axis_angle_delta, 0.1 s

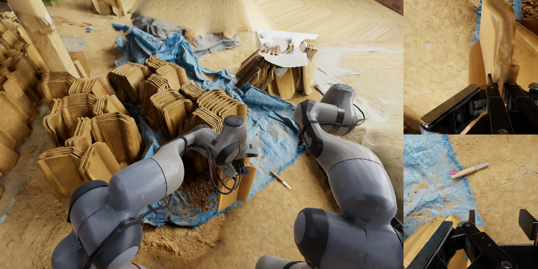R 508 -463 382, -1 0 -100, -94 -34 1, 60. L 413 -148 314, -1 -15 -99, 76 64 -10, 9. Camera -52 -12 1113, 66 4 -75, 4 -100 -1

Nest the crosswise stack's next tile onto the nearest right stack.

right position: 0.0 0.0 0.0; rotation: -0.64 0.04 0.76 0.1; gripper: 6.0
left position: 5.9 -2.5 1.4; rotation: -0.71 -0.66 0.25 3.1; gripper: 0.0
